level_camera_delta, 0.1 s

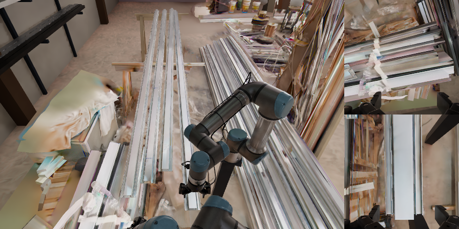R 114 954 454, 0 100 0, 100 0 0, 88. L -154 745 189, -45 88 15, -30 1 -95, 88. Camera 1920, 0 67 75, 100 -1 0

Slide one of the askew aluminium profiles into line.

R503501496500498501500
